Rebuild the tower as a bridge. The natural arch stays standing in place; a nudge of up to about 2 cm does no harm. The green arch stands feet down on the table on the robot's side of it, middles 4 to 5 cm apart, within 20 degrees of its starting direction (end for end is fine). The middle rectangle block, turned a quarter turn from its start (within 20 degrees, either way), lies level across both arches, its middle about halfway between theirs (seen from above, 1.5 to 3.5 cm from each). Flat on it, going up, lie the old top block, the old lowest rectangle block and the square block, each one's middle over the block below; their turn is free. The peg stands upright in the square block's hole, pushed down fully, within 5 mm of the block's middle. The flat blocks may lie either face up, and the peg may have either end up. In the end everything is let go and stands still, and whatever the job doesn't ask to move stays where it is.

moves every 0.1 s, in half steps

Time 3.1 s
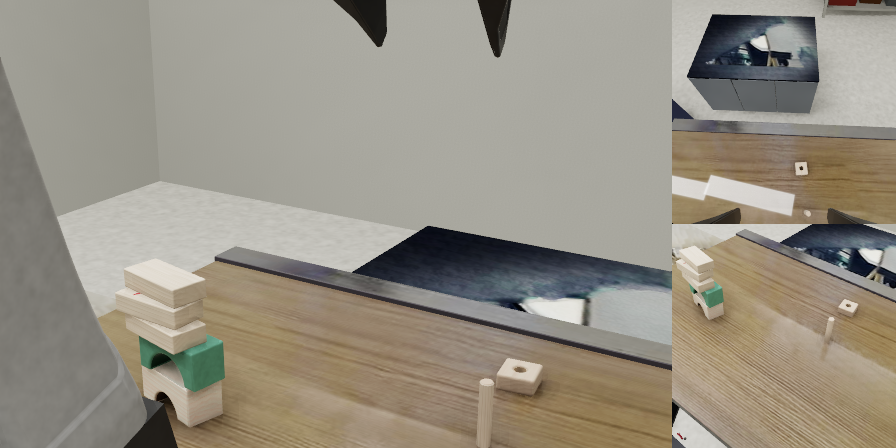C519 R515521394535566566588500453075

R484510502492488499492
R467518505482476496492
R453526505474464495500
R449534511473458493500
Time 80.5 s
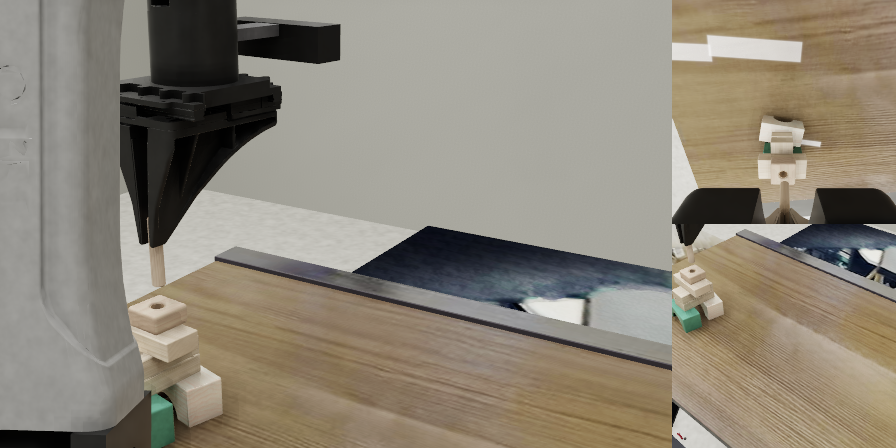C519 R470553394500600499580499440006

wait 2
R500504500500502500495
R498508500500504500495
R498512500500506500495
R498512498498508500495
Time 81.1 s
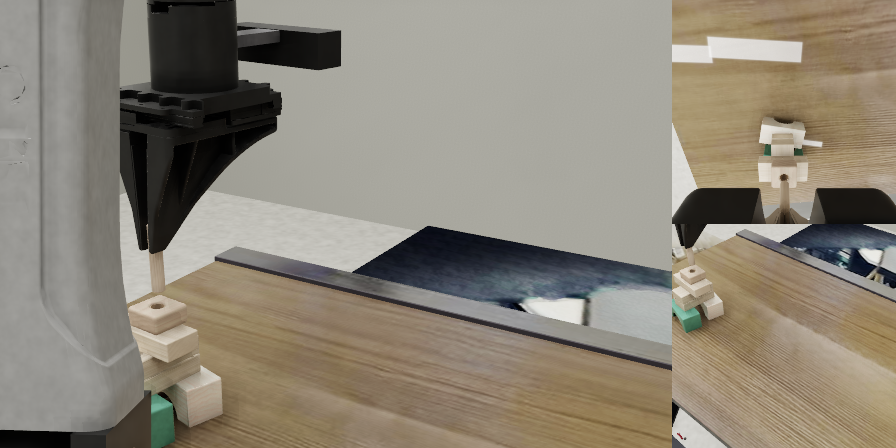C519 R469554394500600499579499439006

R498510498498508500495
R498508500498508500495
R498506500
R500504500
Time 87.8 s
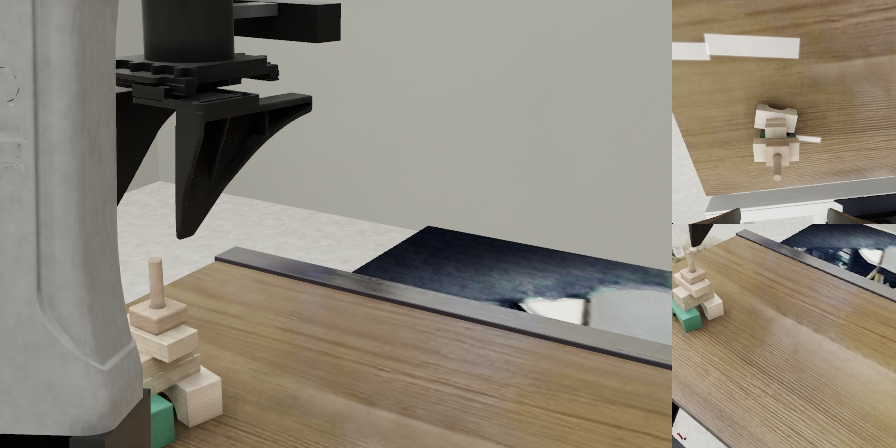C519 R469548391500600498579499438075

R503486492
R503492494
hold
hold
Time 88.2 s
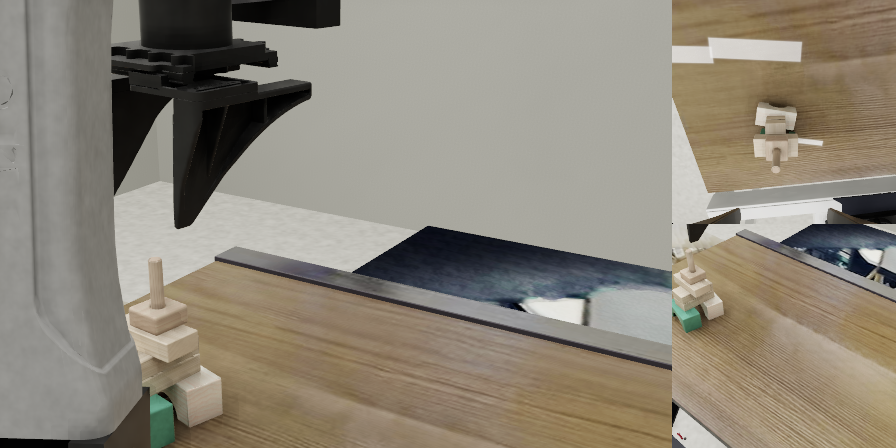C519 R469547390501600500579500438075

hold
hold
hold
hold
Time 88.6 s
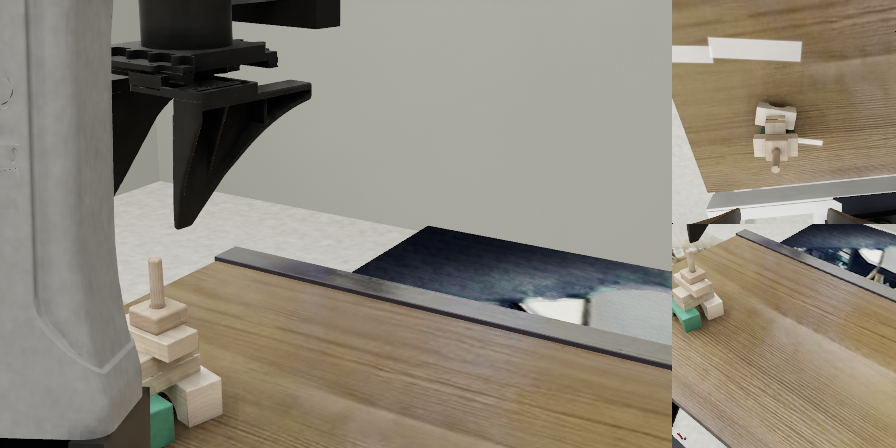C519 R469547390501600500579500438075

hold
hold
hold
hold
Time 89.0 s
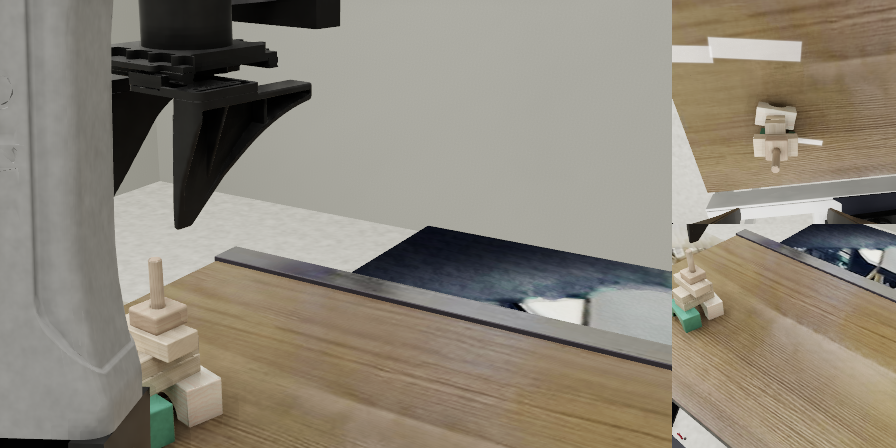C519 R469547390501600500579500438075

hold
hold
hold
hold
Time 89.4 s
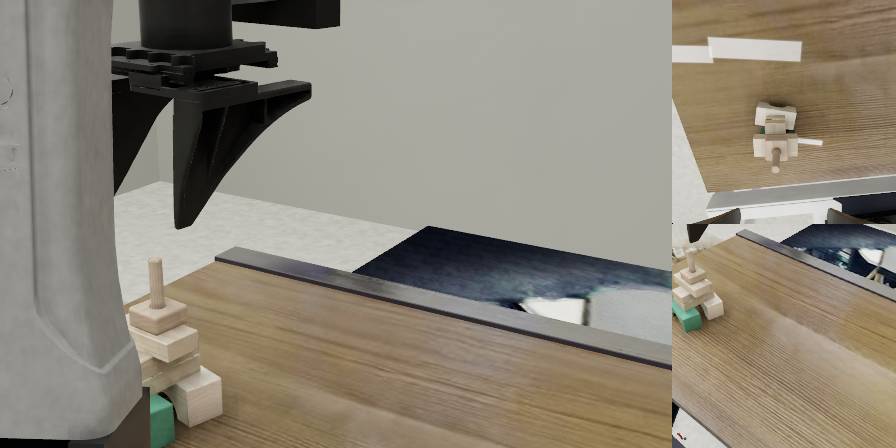C519 R469547390501600500579500438075

done
